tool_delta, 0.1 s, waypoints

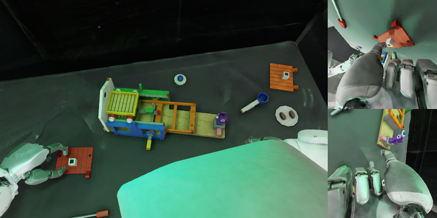R 267 726 210, -68 68 28, -66 -73 18, 41, tips -50 -70 200, -48 -122 201, -25 -78 97, -5 -81 91, 14 -86 82. L -307 753 169, 43 90 12, -5 -11 99, 34, tips -48 73 196, -47 115 196, -27 76 99, -5 78 94, 13 84 84. Camera 799, 0 91 42, 100 0 0

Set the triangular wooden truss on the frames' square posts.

R503498497499497511499m500500500 L500500500500500500502t500500500i500499500l500500500
